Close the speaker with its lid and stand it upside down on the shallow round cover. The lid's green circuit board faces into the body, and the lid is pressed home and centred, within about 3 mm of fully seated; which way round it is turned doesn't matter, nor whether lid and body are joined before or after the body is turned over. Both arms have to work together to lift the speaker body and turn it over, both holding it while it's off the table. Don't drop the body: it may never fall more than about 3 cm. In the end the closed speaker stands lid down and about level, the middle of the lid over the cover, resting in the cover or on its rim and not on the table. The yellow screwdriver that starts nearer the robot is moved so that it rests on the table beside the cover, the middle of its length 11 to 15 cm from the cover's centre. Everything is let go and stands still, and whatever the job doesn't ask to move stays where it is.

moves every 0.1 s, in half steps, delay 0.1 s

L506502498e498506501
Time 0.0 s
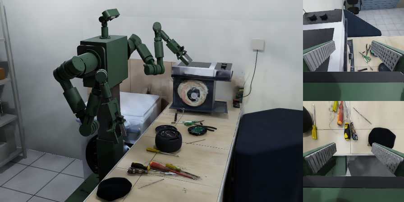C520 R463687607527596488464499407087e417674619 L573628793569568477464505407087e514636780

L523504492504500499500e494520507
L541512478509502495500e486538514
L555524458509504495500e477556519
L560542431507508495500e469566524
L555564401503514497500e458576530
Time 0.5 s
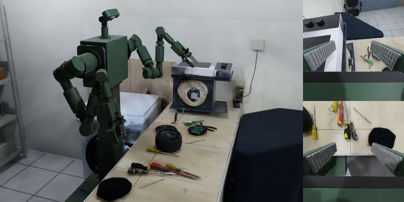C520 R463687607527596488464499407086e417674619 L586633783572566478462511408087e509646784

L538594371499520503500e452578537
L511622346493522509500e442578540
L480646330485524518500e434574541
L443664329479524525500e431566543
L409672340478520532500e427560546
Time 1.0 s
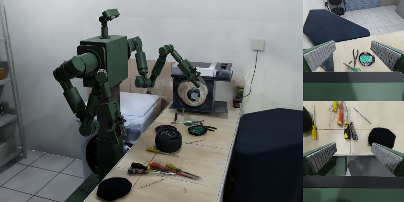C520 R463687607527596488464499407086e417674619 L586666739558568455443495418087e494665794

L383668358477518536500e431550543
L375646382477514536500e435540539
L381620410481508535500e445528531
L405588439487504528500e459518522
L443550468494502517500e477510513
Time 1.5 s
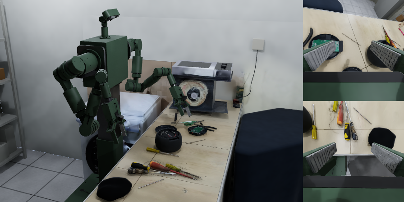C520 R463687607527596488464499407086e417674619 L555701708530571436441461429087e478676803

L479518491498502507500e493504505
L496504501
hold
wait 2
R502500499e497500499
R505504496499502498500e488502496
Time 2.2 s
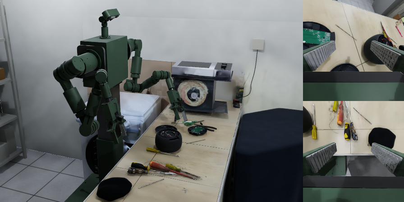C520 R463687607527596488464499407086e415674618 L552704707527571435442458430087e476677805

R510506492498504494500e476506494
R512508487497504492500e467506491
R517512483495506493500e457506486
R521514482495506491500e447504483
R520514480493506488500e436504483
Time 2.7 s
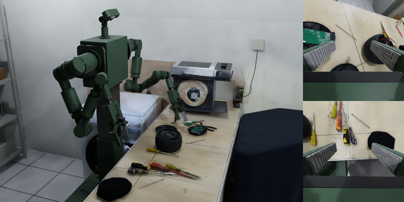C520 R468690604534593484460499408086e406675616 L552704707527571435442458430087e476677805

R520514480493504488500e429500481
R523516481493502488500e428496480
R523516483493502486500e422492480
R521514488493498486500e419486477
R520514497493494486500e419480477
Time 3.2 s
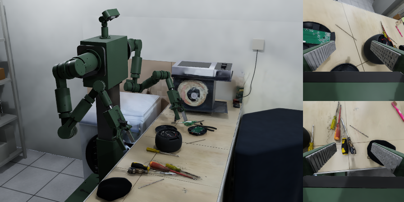C520 R476693599547585477458499409086e386673610 L552704707527571435442458430087e476677805

R519514506495492487500e419474477
R516516515496490489500e423468475
R513516525497488486500e423462475
R509516537500484487500e423458477
R505516547503482490500e436454477
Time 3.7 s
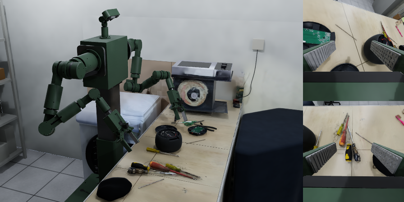C520 R482695605562576481469502405086e365664604 L552704707527571435442458430087e476677805

R500516558505482492500e442452477
R496516563505480492500e447450479
R489516568506480493500e453450481
R483514570509482495500e461452480
R481512569511482496500e466456483
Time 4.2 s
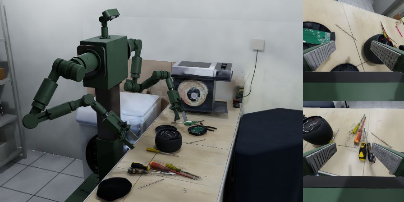C520 R482698624571571499488510401086e351652598 L552704707527571435442458430087e476677805

R479512563510484498500e473460484
R478508557508486499500e482466485
R481504547508488499500e483472489
R485504533506492500500e489480493
R490504519e494488496
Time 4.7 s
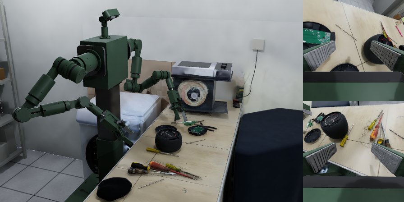C520 R477700638571569513500518402086e346644595 L552704707527571435442458430087e476677805

R496502508e497494499
hold
hold
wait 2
R504500499501500497500e499496498
R516498496500498494500e501498497
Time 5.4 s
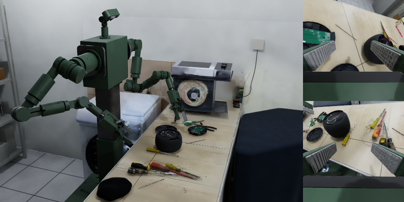C520 R477700639572568514501519402086e346643595 L552704707527571435442458430087e476677805

R530498493498498490500e509506497
R547494493499498485500e514512497
R557492492497496482500e518516497
R564488493496492478500e520518497
R567488497495490476500e524518495
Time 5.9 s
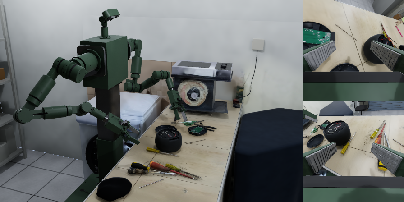C520 R490698637581556516508516402086e350646594 L552704707527571435442458430087e476677805

R568488498497488475500e528520496
R565488504497484475500e530520495
R560492506494482477500e532520495
R553496510494480477500e536520493
R545498518494476479500e538518492
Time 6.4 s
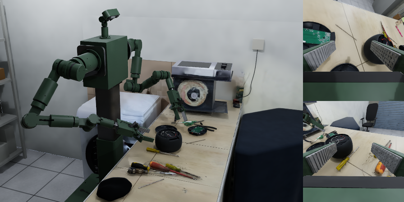C520 R508694641588535531530508405086e359651592 L552704707527571435442458430087e476677805

R533508520494474485500e540518492
R524514519495474487500e540516492
R515520518494472489500e540514494
R506526517493472494500e540512492
R499532513495474498500e540510492
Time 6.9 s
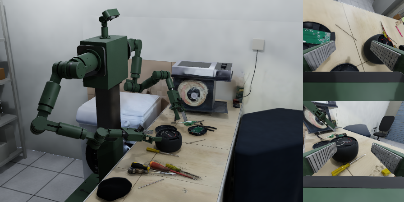C520 R512699646581529551553499415086e368655590 L552704707527571435442458430087e476677805

R492532512496474501500e538508492
R488532507495476504500e534506494
R485530501497480503500e530504495
R487528499497484503500e526502495
R489524498498486505500e520502497
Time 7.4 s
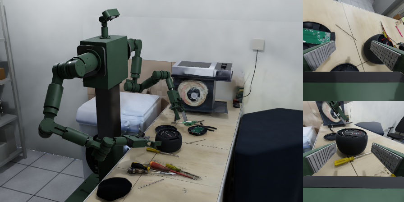C520 R508708648567532567571499429086e376656589 L552704707527571435442458430087e476677805

R489516498500490504500e516502498
R495508498e506500498
Re502500499
hold
hold
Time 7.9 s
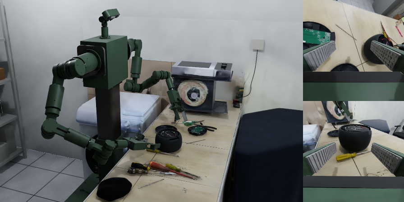C520 R506710648564534569574500432086e380657589 L552704707527571435442458430083e476677804

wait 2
R503504503 L498506488500500500460
R509508507 L494512479500500500460
R510508509 L494514479500500500460
R510508509 L494514479500500500460
R510510509 L492514477500500500462
R510510509 L492514477500500500476
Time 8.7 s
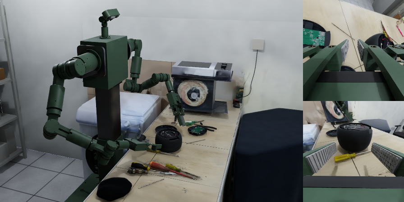C520 R509712650564534569574500432086e382659590 L551707701527571435442458430006e475676803

R510510511 L494514477500500500494e508500504
R510508509 L495512481e511502507
R509508507 L496512482
R510508509 L494514479
R510508509 L494512479
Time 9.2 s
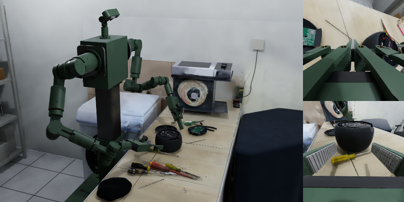C520 R512715653564534569574500432086e384661591 L549711695527571435442458430000e476676802

R509508507 L493512481
R507506508 L494510483e510500503
R507506508 L496510484e515500505
R507506506 L497508486
R506506504 L496506489
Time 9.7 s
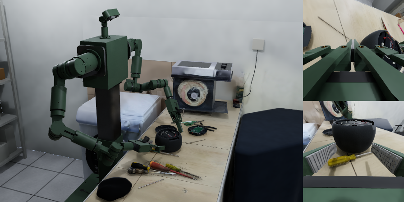C520 R514717655564534569574500432086e387662593 L548714691527571435442458430000e477675802

R506504504 L498506488
R504504505 L498506488
R504504505 L497506491
R504504505 L497506492e514502508
L498502494e517502511
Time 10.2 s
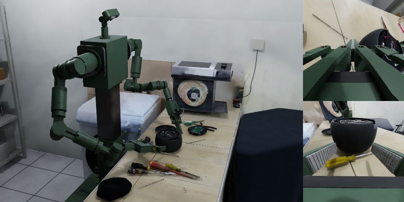C520 R515718656564534569574500432086e388663594 L547716688527571435442458430000e477675801

R503500503 L499500496
R504500505 L496500495
R505500507 L496500495
R504500505 L496500495
R504498505 L494500496
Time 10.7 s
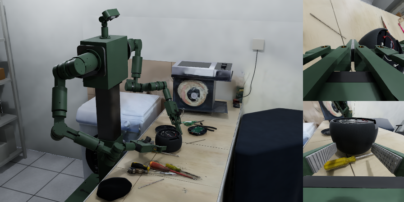C520 R516718657564534569574500432086e389663594 L547716687527571435442459430000e479675801

R504500505 L494500496
R503500503 L496500495e510500505
R503500503 L497500497e511500507
R503500503 L499500498
R503500503 L499500496
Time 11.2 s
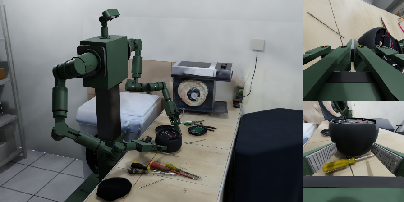C520 R517718658564534569574500432086e390664595 L545716686527571435442458430000e480675802

R504500505 L496500495
R504500505 L496498495
R503500503 L497500497
R503500503 L497500497
R503500503 L496500495
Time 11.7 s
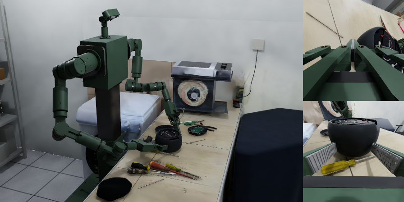C520 R518718659564534569574500432086e391664595 L545716685527571435442459430000e480675801

R501500504 L497500497e510500505
Le511502507
hold
hold
hold
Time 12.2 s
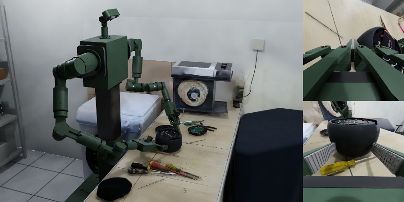C520 R518718659564534569574500432087e391664595 L545716685528571435442459430000e481675802

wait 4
R503498503 L498500494
R504498505 L497498492
R501500502 L497500497
hold
R501496502 L497496497
R501492502501498497500 L496492495
